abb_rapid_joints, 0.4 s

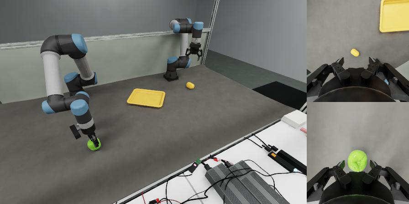R joints -184 -57 95 -127 -90 68, 649 -440 62, -1 0 -100, -96 -29 1, 85. L joints -203 -118 116 -88 -89 18, 325 533 337, 1 2 -100, -66 -75 -2, 85. Camera 1279 -327 760, -72 34 -60, 43 90 0
T_ROB_R: MoveAbsJ [-184.4,-57.1,94.6,-127.2,-90.0,68.5], vmax, fine, tool0;
T_ROB_R: g_MoveTo 84.9;
T_ROB_L: MoveAbsJ [-203.2,-117.7,116.0,-88.4,-89.1,17.7], vmax, fine, tool0;
T_ROB_L: g_MoveTo 85.0;

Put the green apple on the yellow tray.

T_ROB_R: MoveAbsJ [-184.5,-55.4,95.2,-129.5,-90.0,68.4], vmax, fine, tool0;
T_ROB_R: g_MoveTo 45.0;
